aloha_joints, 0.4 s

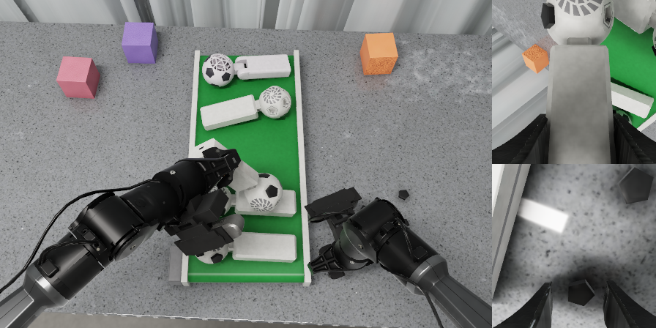R joints 34 83 -57 0 65 15, 203 -157 18, 2 2 -100, 40 -92 -1, 37. L joints -42 75 -67 6 35 114, 297 52 210, 63 -47 -62, -7 76 -65, 44. Camera -1 0 850, 42 2 -91, 3 -100 -1
[-0.735, 1.317, -1.169, 0.099, 0.619, 1.995, 0.44, 0.592, 1.453, -0.991, -0.003, 1.138, 0.260, 0.37]

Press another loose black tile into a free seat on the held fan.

[-0.735, 1.317, -1.169, 0.099, 0.619, 1.995, 0.00, 0.588, 1.452, -0.999, -0.006, 1.145, 0.291, 0.37]
